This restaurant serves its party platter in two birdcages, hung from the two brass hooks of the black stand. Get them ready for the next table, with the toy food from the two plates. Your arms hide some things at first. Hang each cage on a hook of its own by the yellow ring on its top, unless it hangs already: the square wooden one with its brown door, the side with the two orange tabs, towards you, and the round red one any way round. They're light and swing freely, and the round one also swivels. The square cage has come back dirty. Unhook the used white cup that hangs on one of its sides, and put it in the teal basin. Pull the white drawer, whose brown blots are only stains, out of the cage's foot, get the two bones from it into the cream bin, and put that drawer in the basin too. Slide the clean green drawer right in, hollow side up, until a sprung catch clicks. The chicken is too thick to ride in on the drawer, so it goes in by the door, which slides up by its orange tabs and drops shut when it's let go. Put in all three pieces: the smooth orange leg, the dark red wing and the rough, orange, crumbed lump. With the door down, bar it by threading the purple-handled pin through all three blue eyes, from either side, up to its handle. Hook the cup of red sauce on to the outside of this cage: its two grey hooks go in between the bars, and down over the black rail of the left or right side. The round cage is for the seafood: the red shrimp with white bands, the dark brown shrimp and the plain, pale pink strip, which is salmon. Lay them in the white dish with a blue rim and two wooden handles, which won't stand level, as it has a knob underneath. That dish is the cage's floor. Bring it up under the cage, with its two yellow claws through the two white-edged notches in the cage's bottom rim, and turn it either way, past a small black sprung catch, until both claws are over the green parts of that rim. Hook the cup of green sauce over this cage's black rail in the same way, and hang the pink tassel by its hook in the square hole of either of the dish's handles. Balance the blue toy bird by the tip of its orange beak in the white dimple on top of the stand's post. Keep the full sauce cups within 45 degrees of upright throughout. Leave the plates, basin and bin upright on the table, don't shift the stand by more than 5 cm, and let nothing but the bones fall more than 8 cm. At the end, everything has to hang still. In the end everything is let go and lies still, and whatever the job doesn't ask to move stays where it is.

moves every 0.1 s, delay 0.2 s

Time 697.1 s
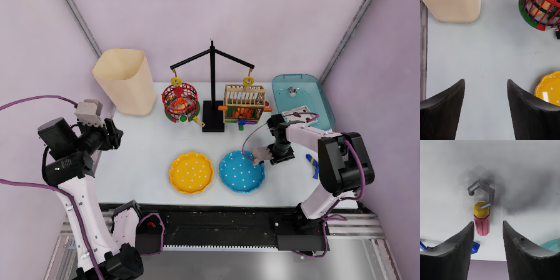C559 R576710350511599505471499596032 L414643346511542590599501487048

R505508493
R505508492
R505508492
R504506493
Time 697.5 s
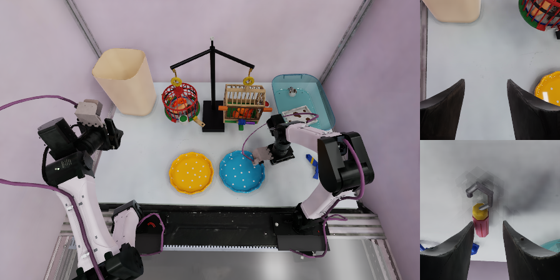C559 R576710351511599505471498596032 L414643346511542590599501487048

R503504496
hold
hold
hold
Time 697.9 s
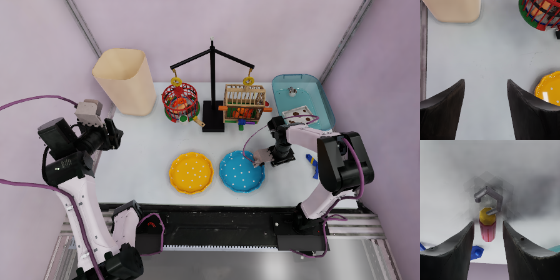C559 R577712349512599504472500596032 L414643346511542590599501487048

hold
R500500499500501501468
R500500499500501501468
R500500500500501501479
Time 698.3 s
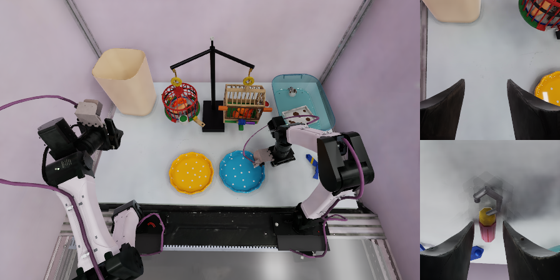C559 R577712349512599504472500596032 L414643346511542590599501487048

R499500500500500500484
R499499500500500500484
R499499500500500500484
R499495496499500500490
R499491493497501501490
R495484493498501503490
R490476493499502505490
R481468500503504510490
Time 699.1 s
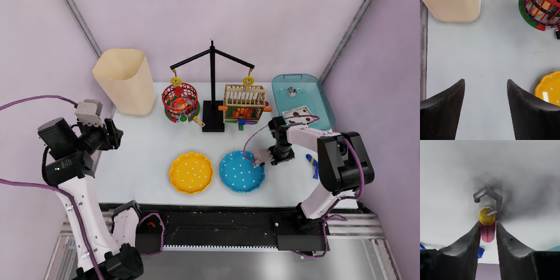C559 R577712348512599503473501596016 L414643346511542590599501487048

R472461507507506515490
R464462510509508520490
R458466509510509524490
R454472508509510526490
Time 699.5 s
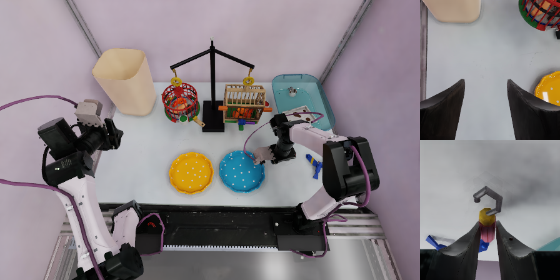C559 R576707347508600502475500597016 L414643346511542590599501487048

R451475510509511527490
R449476514510511528490
R447476519511511529490
R446475523513511531490
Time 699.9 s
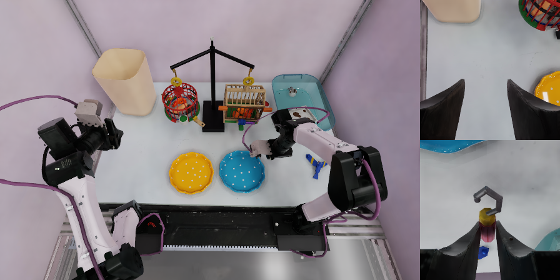C559 R566700348487599510487488598016 L414643346511542590599501487048

R446475524513511531490
R446477523513511531490
R445477522512511531490
R445477522512511532490
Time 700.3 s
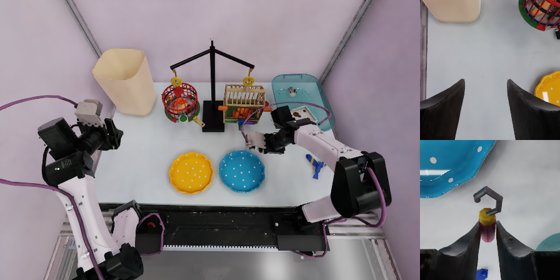C559 R554696352467592522502478598016 L414643346511542590599501487048

R444474524513511533490
R444471525514510533490
R443467527514510533490
R443464527515509534490
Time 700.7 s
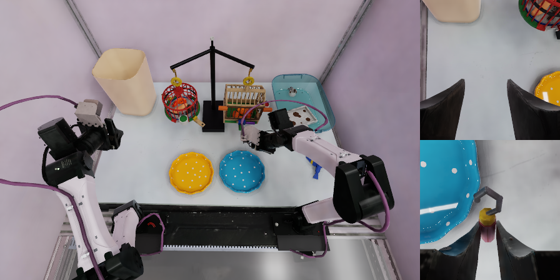C559 R543696356451581532520474595016 L414643346511542590599501487048

R443462527515509534490
R444462525515509535490
R444462524515509535490
R445464524514508534490
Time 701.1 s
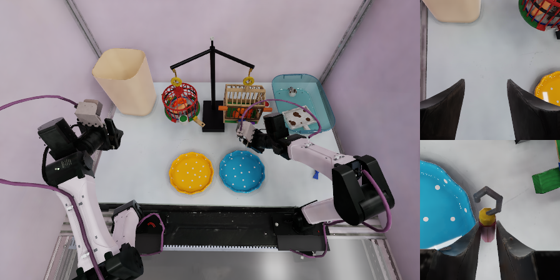C559 R531693360438565545536473589016 L414643346511542590599501487048

R447465524514508534490
R450465526514510533490
R452464527514511533490
R452470528513510532490
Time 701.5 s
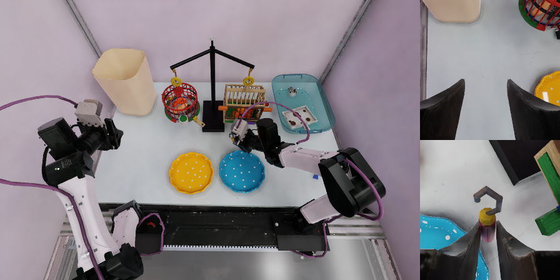C559 R517692363428545553549479585016 L414643346511542590599501487048

R453475529512510531490
R465473524511508525490
R468470524511507522490
R468461527512505520490
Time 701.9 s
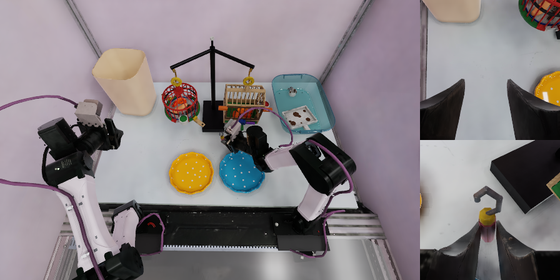C559 R505697367426531559559489580016 L414643346511542590599501487048

R466463528512504519490
R471471521510503516490
R475474517509502513490
R478473515509502512490
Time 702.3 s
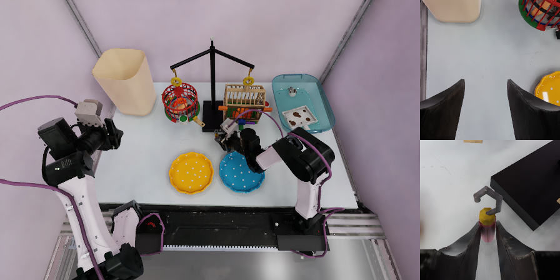C559 R499698372426522564564494577016 L414643346511542590599501487048

R478471516509501511490
R479471515509501511490
R480473513508501510490
R482473512508501509490
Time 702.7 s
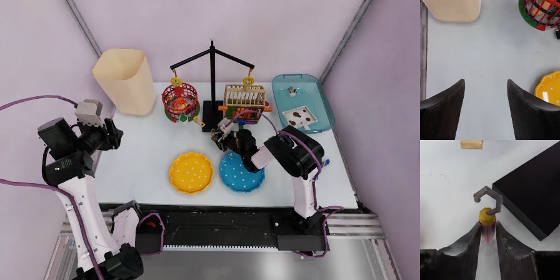C559 R496700374426519565565496576016 L414643346511542590599501487048

R482472511508500509490
R482470512509500509490
R484471511508500509490
R485472509508500508490
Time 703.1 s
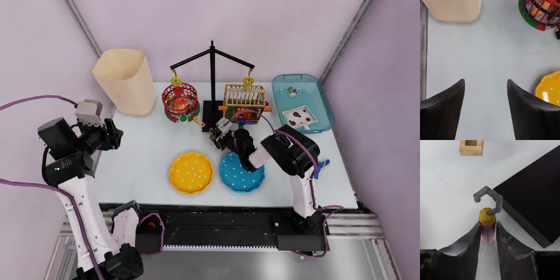C559 R493700376426518565566497575016 L414643346511542590599501487048

R487472507508500508490
R487472507508500508490
R487472507508500508490
R488472507508500507490
R489474506507500507490
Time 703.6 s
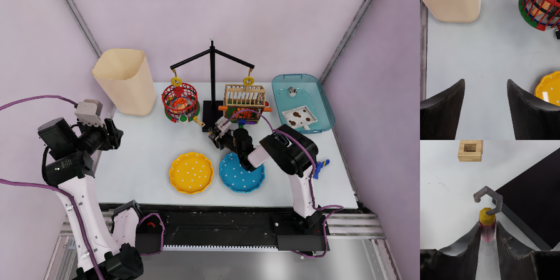C559 R492700376426517565566497575016 L414643346511542590599501487048

R493480504505500505490
R498488503503500503490
R500494502
R500497501
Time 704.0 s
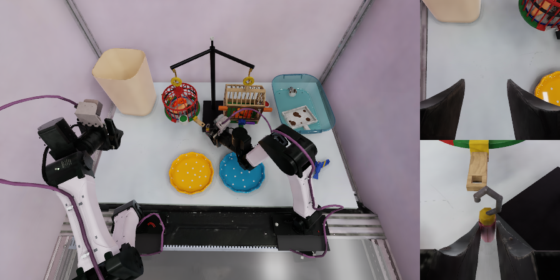C559 R489694378425509566566496575016 L414643346511542590599501487048

R501499500
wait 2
R501500501
R500501501499500499490
R497499502
R494497503
R493497505
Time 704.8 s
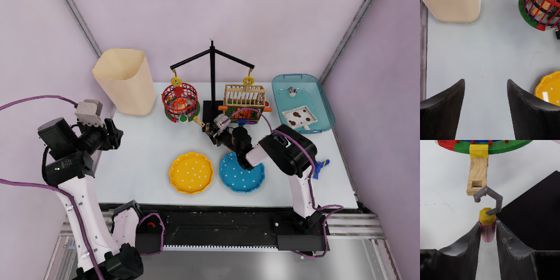C559 R489693378425508566566496575016 L414643346511542590599501487048

R493498505499500499490
R494501503
R495504501
R495507500
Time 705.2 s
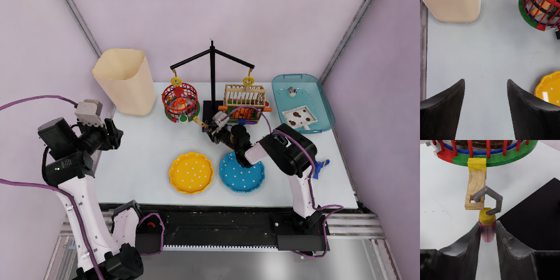C559 R488691380425506566566496575016 L414643346511542590599501487048

R496508500
R497509499
R498510499
R498510499
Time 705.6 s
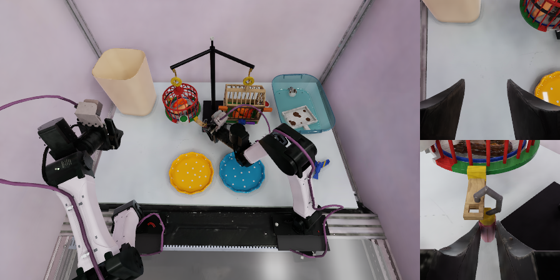C559 R487690381425506566566496575016 L414643346511542590599501487048

R498510499
R498510499
R498510498
R499509498
R500508499
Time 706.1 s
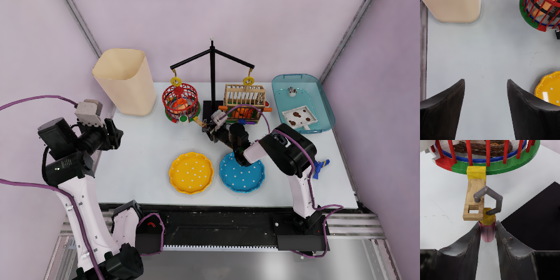C559 R486690381425506566566496575016 L414643346511542590599501487048

R501504500
hold
hold
hold
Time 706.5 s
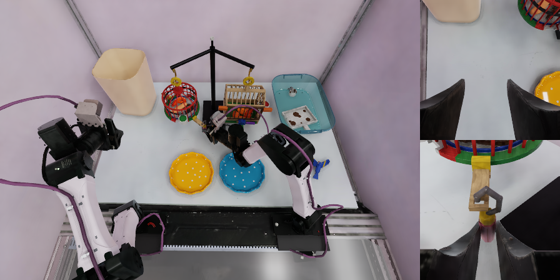C559 R486692381425508566566496575016 L414643346511542590599501487048

hold
hold
hold
hold
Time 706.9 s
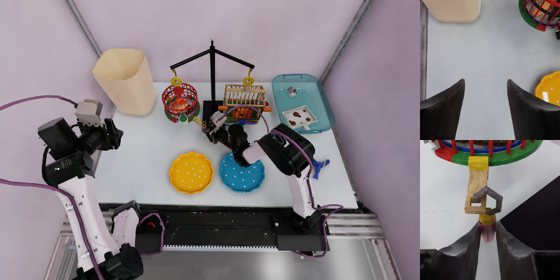C559 R486693381425509566566496575016 L414643346511542590599501487048

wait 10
R499500500
R499500501
R498501501
R498501502
R498502502
R498503503
R498505503
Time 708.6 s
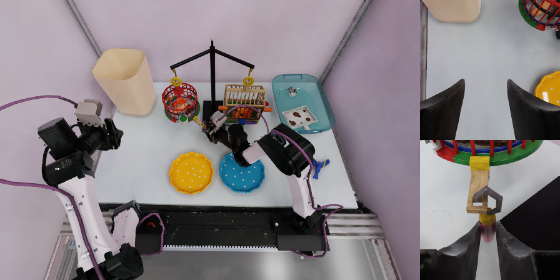C559 R486692381425508566566496575016 L414643346511542590599501487048

R497505503501500501490
R497504502
R497502502
R498501502
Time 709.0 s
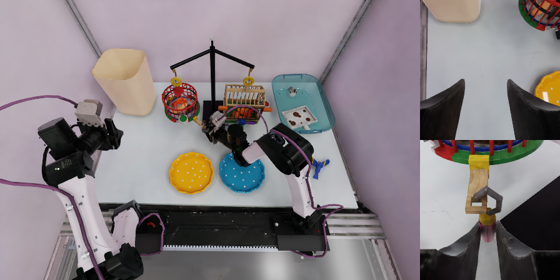C559 R485694381425509566566496575016 L414643346511542590599501487048

R498500502
R498501501
R499502501
hold
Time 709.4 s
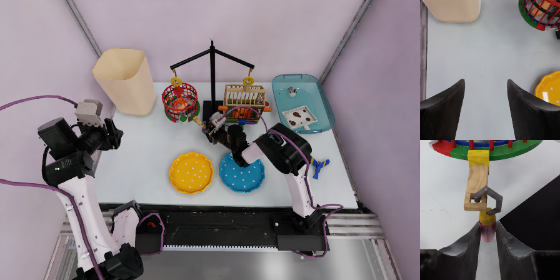C559 R485695381425509566566496575016 L414643346511542590599501487048

hold
hold
hold
hold
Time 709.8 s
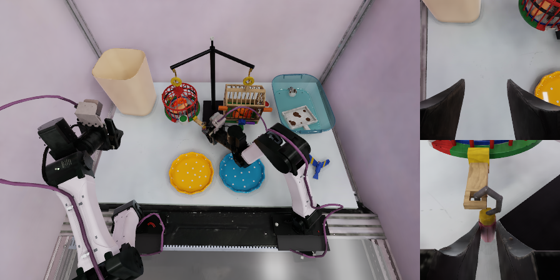C559 R485695381425508566566496575016 L414643346511542590599501487048

hold
hold
hold
hold
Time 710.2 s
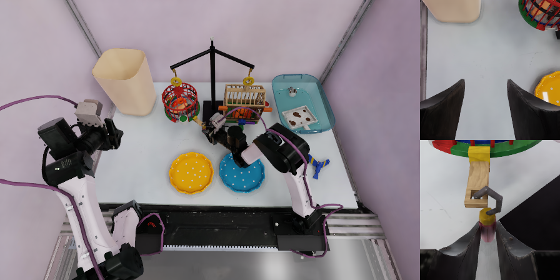C559 R485695381425507566566496575016 L414643346511542590599501487048

hold
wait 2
R500501500499500499520
R500500500499500499520
R500501500499500499519
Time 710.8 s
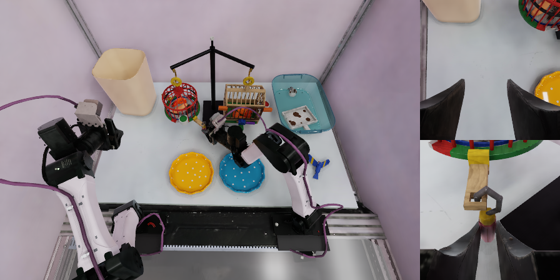C559 R485695382425507566566496575016 L414643346511542590599501487048

hold
R500502499
hold
hold
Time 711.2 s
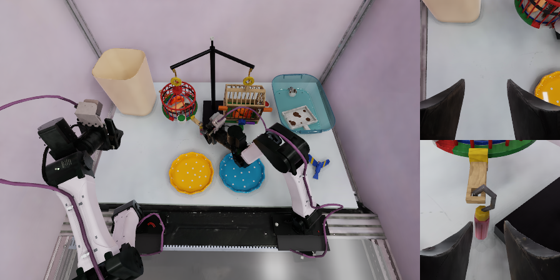C559 R485695382425507566566496575035 L414643346511542590599501487048

hold
R500498500
R503492499502500502500
R506486498503501503500
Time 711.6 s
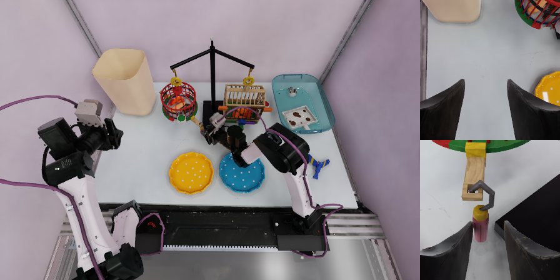C559 R485696382425509566566496575035 L414643346511542590599501487048

R514490492501501502500
R522494486499502501500
R532500479495504499500
R536504476491505498500
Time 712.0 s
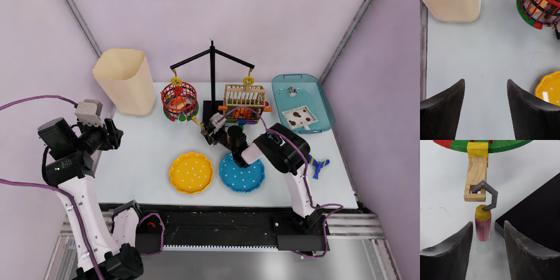C559 R485696381425509566566496575035 L414643346511542590599501487048

R534504481491506498500
R538506482488508496500
R542509481485510495500
R541513480484509494500
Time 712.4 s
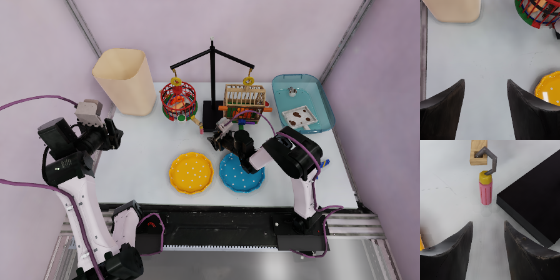C559 R494696373428516567568500573035 L414643346511542590599501487048

R544512479482510494500
R546513477480511493500
R544516477480510493500
R546516474479511493500
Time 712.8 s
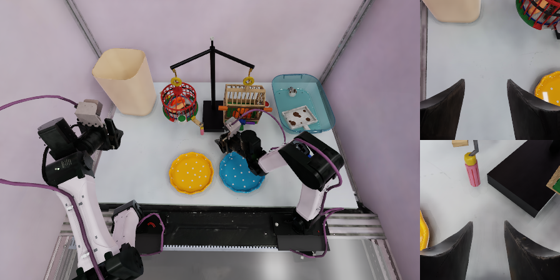C559 R503695368434526570574506567035 L414643346511542590599501487048

R547518473478511492500
R545522472478510492500
R547521471478511492500
R549522469477511492500
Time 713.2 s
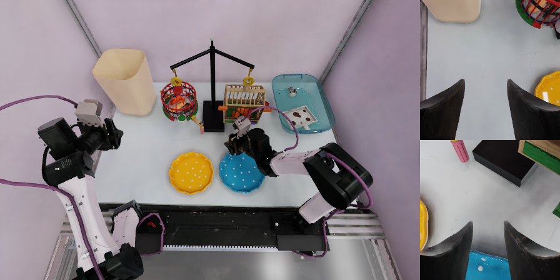C559 R514693363442539571580512559035 L414643346511542590599501487048

R545524470478510492500
R547522469477510493500
R548521468476510493500
R542520470478508494500
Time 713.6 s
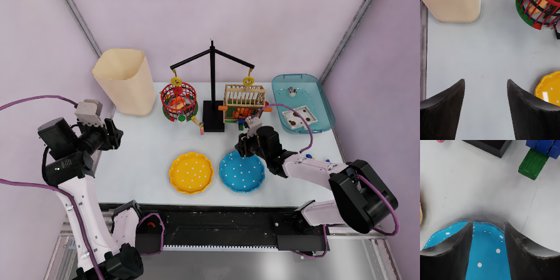C559 R525692358450551570586516549035 L414643346511542590599501487048

R542514470479508495500
R540510471479508496500
R533507475481507497500
R535504476481507497500
